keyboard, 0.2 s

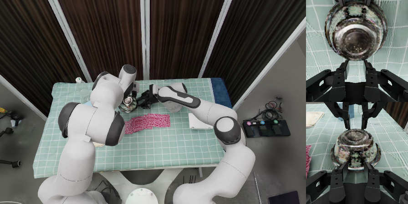R -74 1169 646, -84 54 -1, 0 1 100, 34. L -194 1136 645, -27 96 0, 0 -1 -100, 29. Camera 1189, 1 87 49, 100 -2 0

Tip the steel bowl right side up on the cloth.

R> r1 L> d3 r2 x1
